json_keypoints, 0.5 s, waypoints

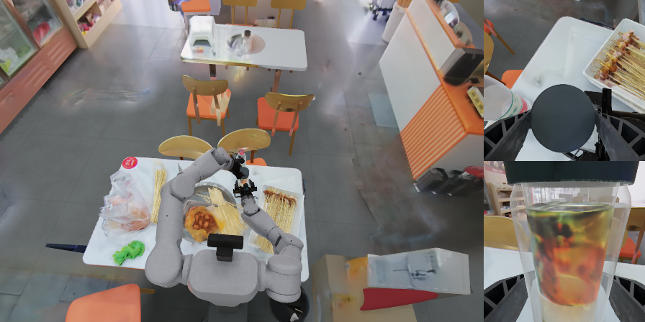R 611 -32 84, 95 21 -22, 21 -98 -1, 63. L 599 -29 184, 24 -52 -82, -91 -42 0, 63. Camera -169 -43 1407, 57 2 -82, 7 -100 3
{"right": {"points": [496.7, -57.0, 110.2, 602.2, 8.8, 84.2, 619.9, -72.1, 83.3]}, "left": {"points": [569.5, 33.3, 282.4, 560.8, -46.8, 184.2, 636.3, -12.1, 184.5]}}

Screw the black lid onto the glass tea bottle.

{"right": {"points": [497.8, -62.7, 109.5, 598.0, 16.5, 83.0, 623.9, -82.5, 82.6]}, "left": {"points": [580.1, 34.7, 282.1, 550.3, -44.5, 183.5, 646.6, -18.4, 184.0]}}
